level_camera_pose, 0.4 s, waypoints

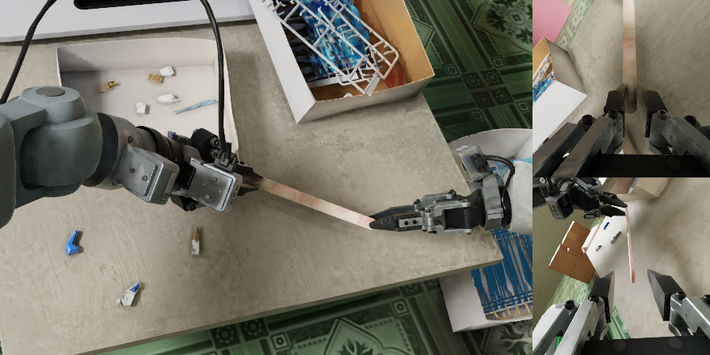R 323 807 466, -95 31 -9, 19 75 64, 36. L 167 806 503, 78 55 28, -21 66 -72, 13. Camera 855, 19 83 53, 98 -22 0
R581702366405531491519575564036 L542702376578555528479566428013

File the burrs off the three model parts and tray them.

R579702367406532491519575564030 L542701376578555528479567429007
